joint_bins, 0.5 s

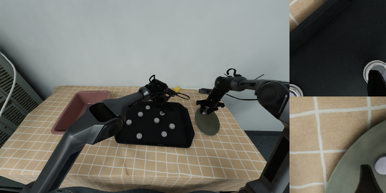R joints -10 120 -82 0 54 0, 404 -363 26, 4 -1 -100, -16 -99 0, 35. L joints -42 142 -127 0 60 0, 406 -102 43, 23 -23 -95, -71 -71 0, 19. Camera -2 13 534, 73 -1 -68, -1 -100 0

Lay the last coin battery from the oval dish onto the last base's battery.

128 131 132 128 121 128 90 128 132 124 129 128 127 33
